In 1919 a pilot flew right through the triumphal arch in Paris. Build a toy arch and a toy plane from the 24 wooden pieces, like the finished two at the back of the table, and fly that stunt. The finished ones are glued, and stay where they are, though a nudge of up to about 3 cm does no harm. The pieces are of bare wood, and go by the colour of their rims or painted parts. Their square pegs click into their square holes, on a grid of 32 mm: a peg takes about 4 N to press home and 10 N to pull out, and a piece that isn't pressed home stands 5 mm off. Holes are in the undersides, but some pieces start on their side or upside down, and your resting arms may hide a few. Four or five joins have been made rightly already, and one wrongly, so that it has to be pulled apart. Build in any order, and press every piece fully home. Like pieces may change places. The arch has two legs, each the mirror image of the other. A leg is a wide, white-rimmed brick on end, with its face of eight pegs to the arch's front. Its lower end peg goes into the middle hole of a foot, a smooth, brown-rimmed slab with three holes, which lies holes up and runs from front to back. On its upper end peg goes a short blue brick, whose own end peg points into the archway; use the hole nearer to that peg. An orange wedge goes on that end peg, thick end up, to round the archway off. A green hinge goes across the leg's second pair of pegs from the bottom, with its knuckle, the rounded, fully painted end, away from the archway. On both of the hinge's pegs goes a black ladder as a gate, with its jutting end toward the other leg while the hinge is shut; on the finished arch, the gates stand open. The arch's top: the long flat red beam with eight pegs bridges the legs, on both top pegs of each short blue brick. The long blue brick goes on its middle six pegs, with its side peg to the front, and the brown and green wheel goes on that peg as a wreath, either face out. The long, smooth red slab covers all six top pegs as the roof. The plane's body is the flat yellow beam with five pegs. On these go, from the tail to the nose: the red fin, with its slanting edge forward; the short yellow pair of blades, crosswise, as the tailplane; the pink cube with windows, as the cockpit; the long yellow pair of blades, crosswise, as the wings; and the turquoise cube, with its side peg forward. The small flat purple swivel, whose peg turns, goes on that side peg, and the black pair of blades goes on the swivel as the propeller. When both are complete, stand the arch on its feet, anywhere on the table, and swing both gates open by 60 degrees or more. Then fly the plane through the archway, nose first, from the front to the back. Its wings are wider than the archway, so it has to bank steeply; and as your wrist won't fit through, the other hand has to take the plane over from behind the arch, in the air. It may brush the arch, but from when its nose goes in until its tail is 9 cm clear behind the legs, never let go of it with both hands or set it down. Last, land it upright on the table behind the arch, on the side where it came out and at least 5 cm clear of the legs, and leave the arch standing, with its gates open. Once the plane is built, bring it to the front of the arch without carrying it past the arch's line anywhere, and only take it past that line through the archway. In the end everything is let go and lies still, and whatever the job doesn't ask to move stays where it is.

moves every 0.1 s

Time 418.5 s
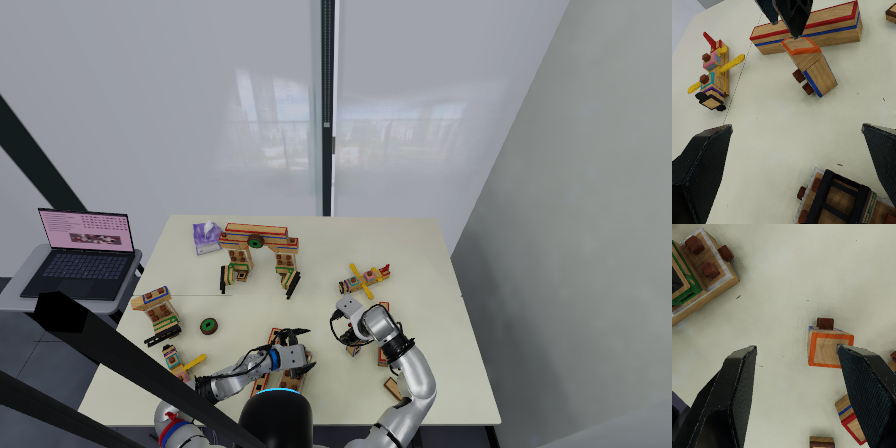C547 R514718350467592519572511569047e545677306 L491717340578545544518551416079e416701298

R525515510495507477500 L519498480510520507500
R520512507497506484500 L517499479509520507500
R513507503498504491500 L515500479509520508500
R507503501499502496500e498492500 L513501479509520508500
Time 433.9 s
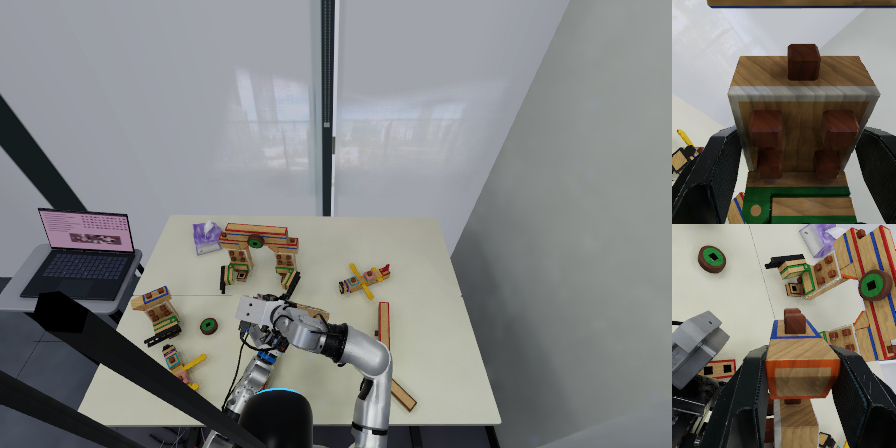C547 R458681354447561559525445580031e520659312 L477697358549463579535426443063e435728281

L503485495505502497490
L503485495505502497490
L503488496504502498490
L502493497502501499490
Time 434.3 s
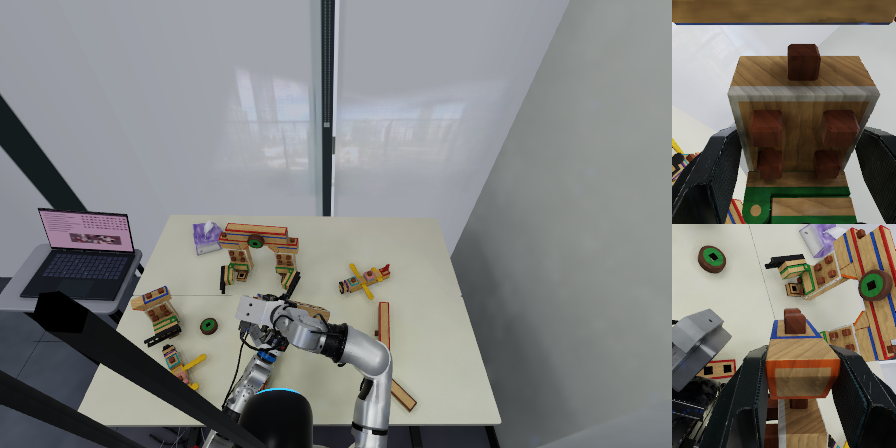C547 R458681354447561559525445580031e520659312 L478694357550459577533427440063e435728282

L501497498
hold
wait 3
R502501502
R504501503
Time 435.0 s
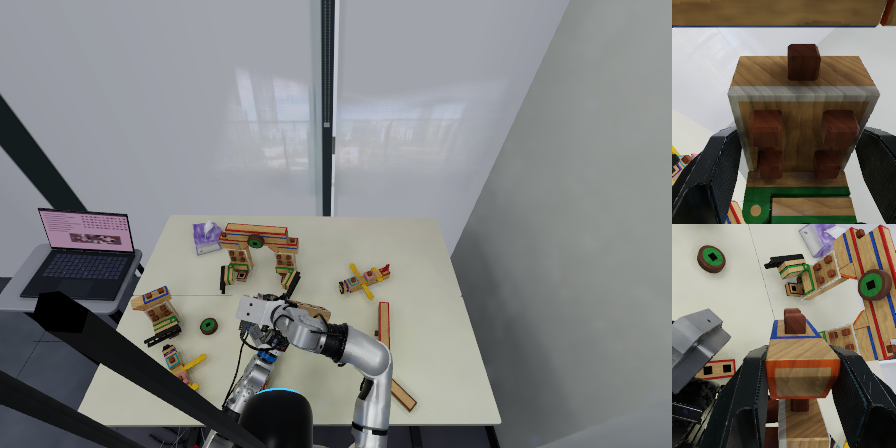C547 R458680354447561559525445580031e520659312 L478693357550458576533428439063e435727282

R506502505500500501490
R505504504
R505505502
R504505500
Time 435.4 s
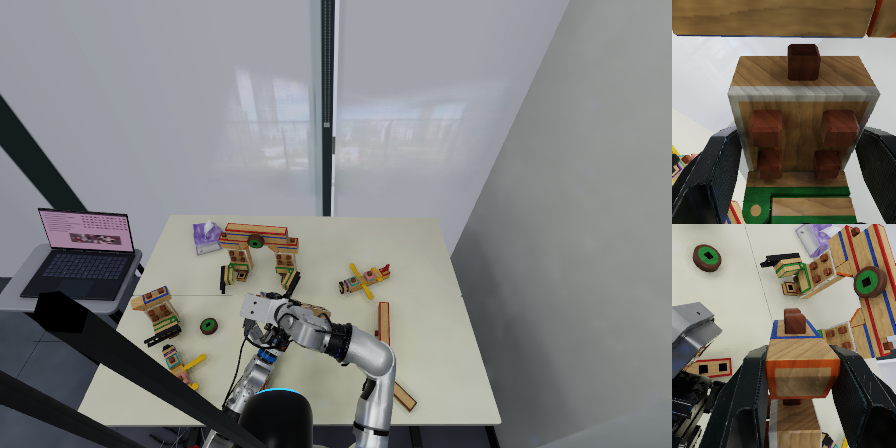C547 R460681355446560559526445579031e522659312 L478693357550458576533428439063e435727282

R504505500
R502505500
R501504500
R501503500
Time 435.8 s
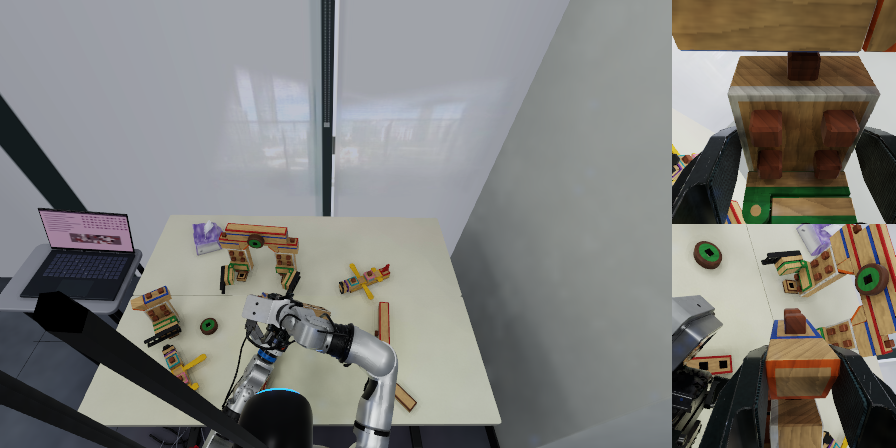C547 R461681355446560559525445579031e523659312 L478693357550459576533428439063e435727282

R501503500
R501503501
R500502500
hold
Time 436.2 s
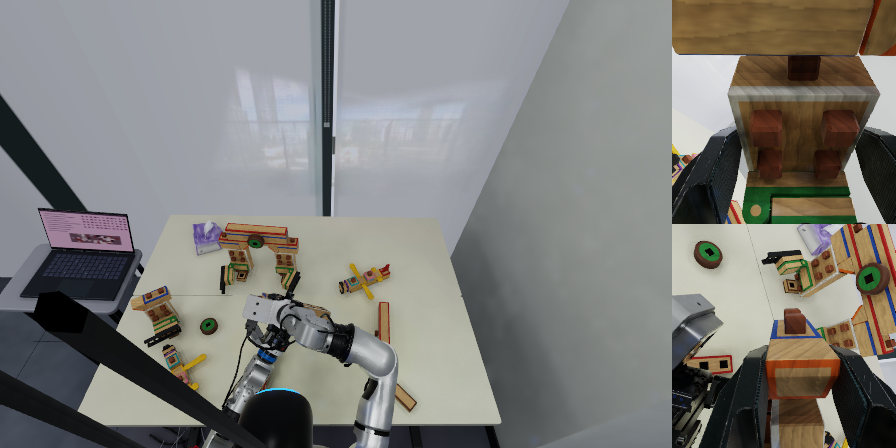C547 R461682355446560559525445580031e523660312 L478693357550459576533428439063e435727282

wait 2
R499501500
R497501501
R498501501
R500501501
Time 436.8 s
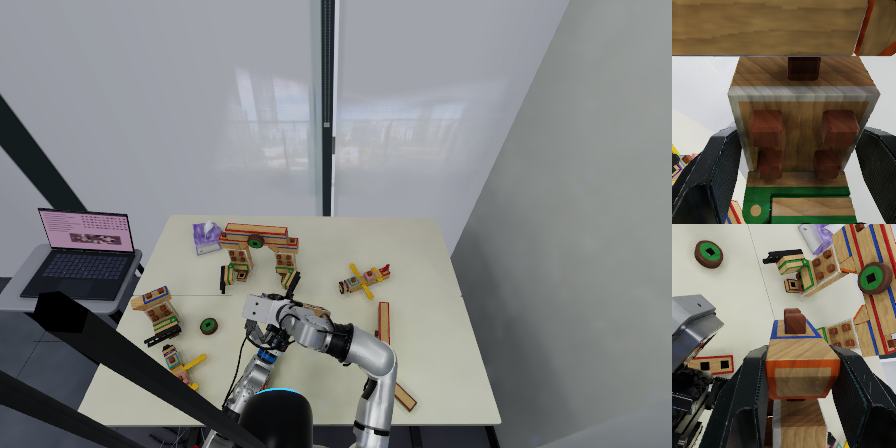C547 R461682355446561559525446580031e523660312 L478693357550459576533428439063e435727282

R502500500
R502500500
hold
hold
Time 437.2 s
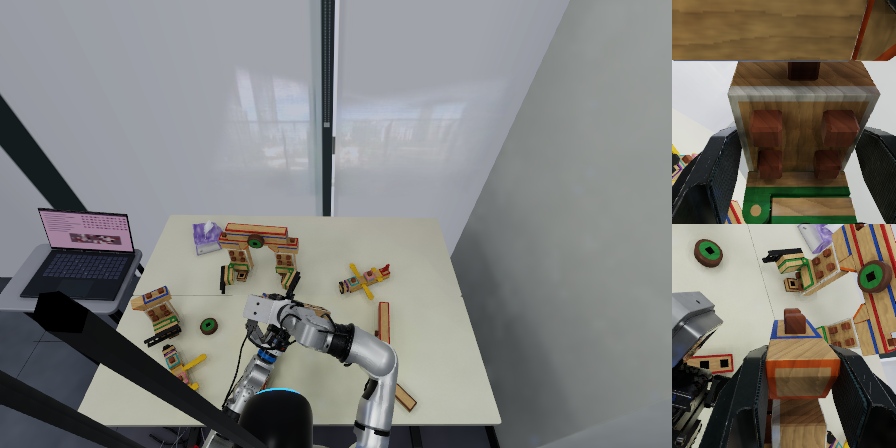C547 R461682355446561559526446580031e523660312 L478693357550459576533428439063e435727282

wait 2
R501500500
hold
R501501500
R501501500
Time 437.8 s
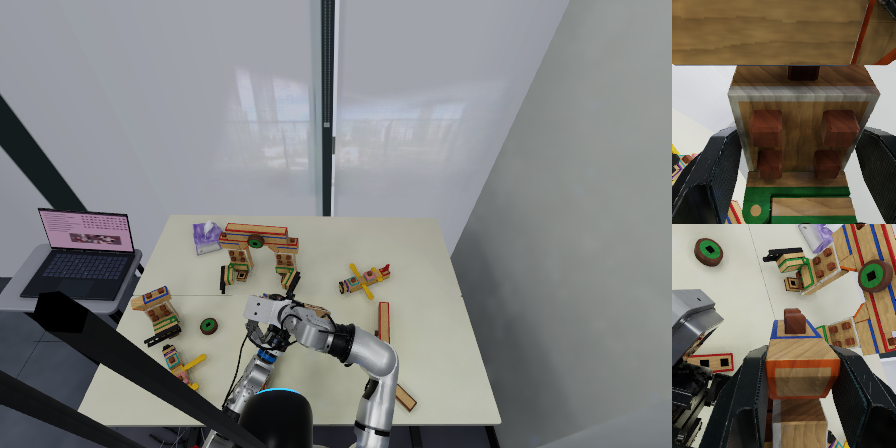C547 R462682355446561558525446580031e524660312 L478693357550459576533428439063e435727282

hold
hold
hold
R501500500
hold
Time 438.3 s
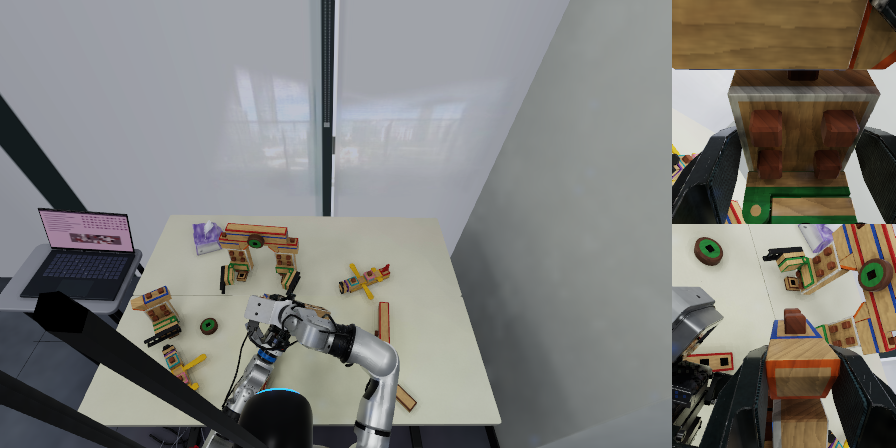C547 R462683355446561559525445580031e524660312 L478693357550459576533428439063e435727282

hold
R501500500
hold
hold
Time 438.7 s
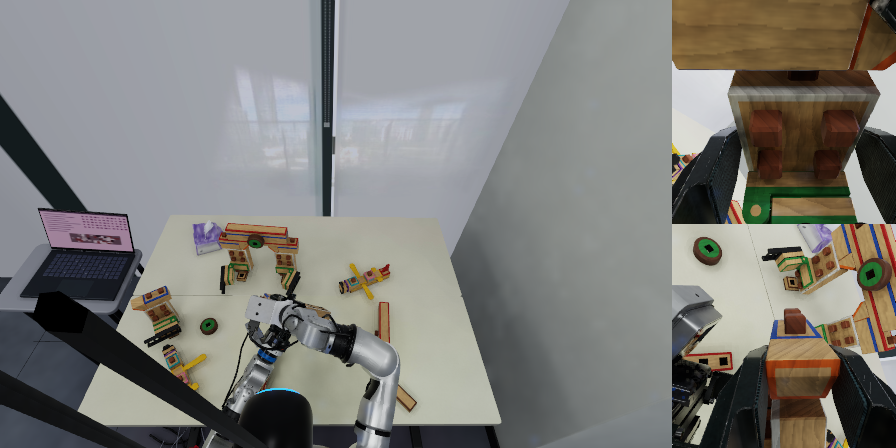C547 R462683355446560559526445580031e524660312 L478693357550459576533427439063e435727282

R501501500
hold
hold
R501501500
R502501500
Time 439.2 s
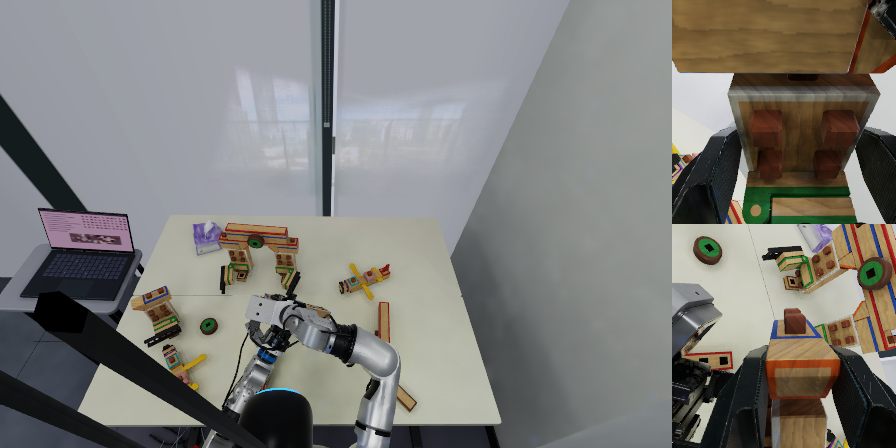C547 R463683355446560559526445580031e525660312 L478693357550459576533427439063e435727282

hold
hold
hold
hold
R503502500 L500499500
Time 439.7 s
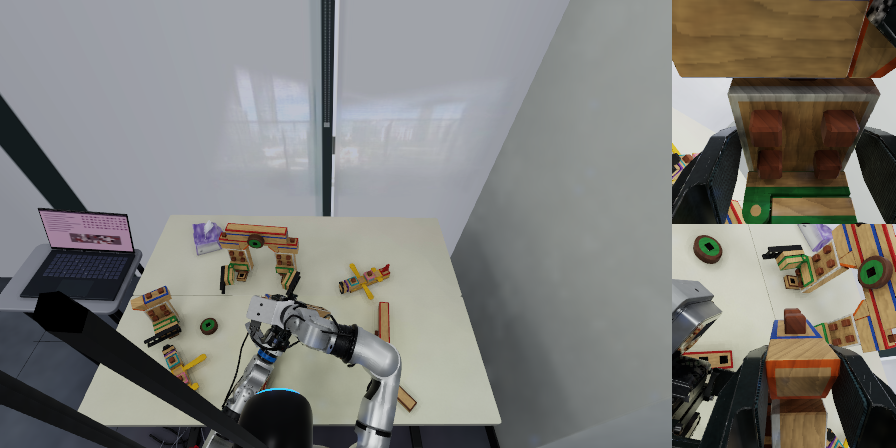C547 R463683355446560559526445580031e525661312 L478693357550459576533427439063e435727282

R505503501499501499490 L499499501
R507505501 L498499501
R507505502 L497498501500499499490
R508506502499502498490 L495497502501498499490
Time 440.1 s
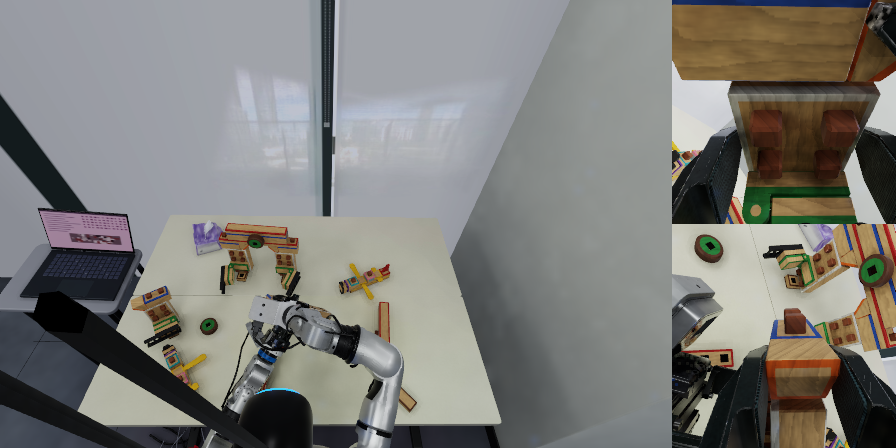C547 R464683355445560558525446580031e526661311 L478694357551459576532427439063e435727282

R509507503499503497490 L493495503501497498490
R508507503499504497490 L493495503501497498490
R508506503499503498490 L493495503501497498490
R507506503498503498490 L493496502501497499490
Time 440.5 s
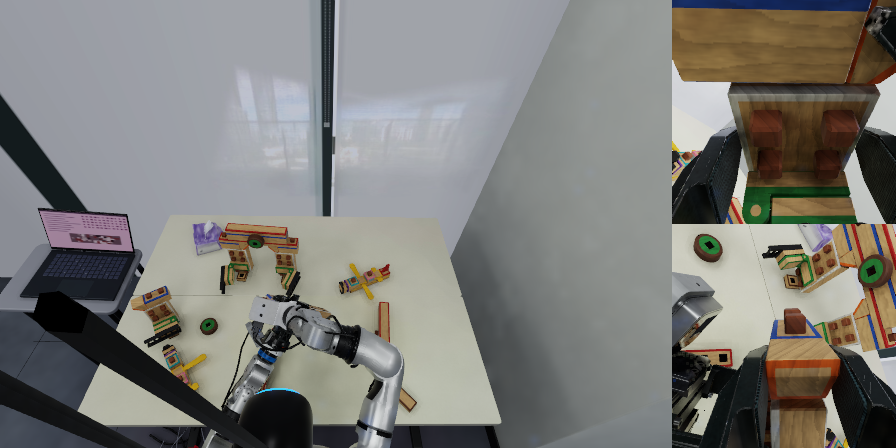C547 R464683355445560559525445580031e527661311 L478694357551459576532427439063e435727282

R507506503498503498490 L493496502501497499490
R507506503498503498490 L494496502
R507506503498503498490 L496497502
R507506503498503498490 L497498501
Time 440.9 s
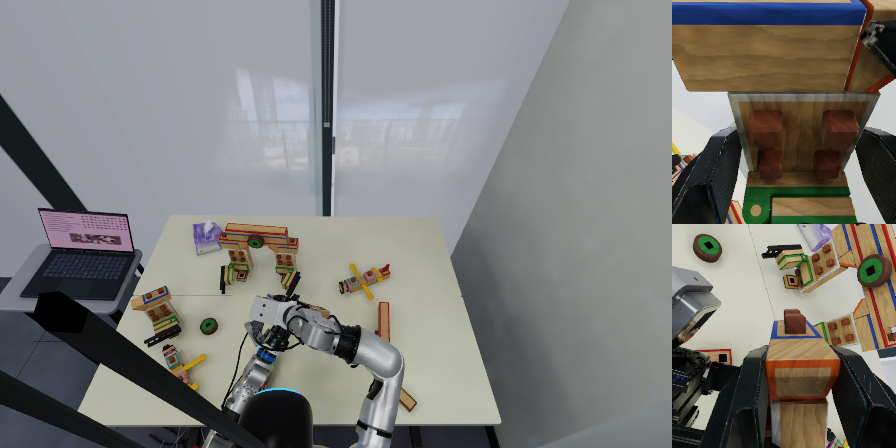C547 R464683355445560559525445580031e527661311 L478693357550459576533427440063e435727282

R506505502498503498490 L498498501
R506505502498502498490 L498498501
R506505502499502498490 L498498501
R505504502499502498490 L497498501
R505504502499502498490 L498498501
R505505502499502498490 L498498501
R505504502499502498490 L498498501
R505504502499502498490 L498498501
R505504502499502498490 L498498500
R505505502499502498490 L498498500
R505504502499502498490 L498498500
R503503501499501499490 L500500500500500500490
R501501500500500500490 L502501499
R498499500 L504503499499501501490
L504503499
